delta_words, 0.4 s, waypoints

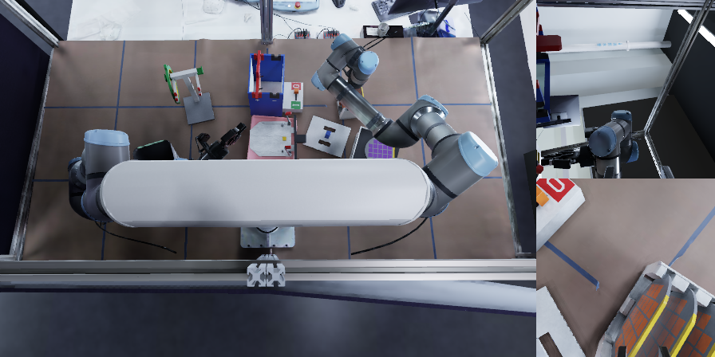R 372 1422 734, 1 99 13, 77 -9 63, 31. L -118 1262 493, 72 -29 64, -14 -95 -27, 42. Camera 1607, -1 98 21, 100 1 0

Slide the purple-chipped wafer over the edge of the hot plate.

R left 2 up 13 near 29 tipaway 9 ccw 37 tipright 7 close 1 L right 0 tipaway 0 open 1
